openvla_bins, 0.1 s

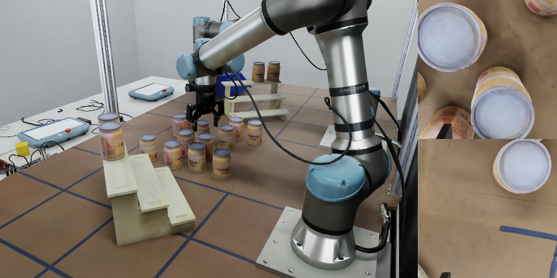R -33 -230 1529, 0 91 41, -96 -12 26, 87. L -13 -38 1225, -1 91 41, 86 -20 47, 87. Camera 593, 0 -91 -41

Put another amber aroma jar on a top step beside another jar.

122 139 121 128 123 126 255 128 128 128 128 128 128 254
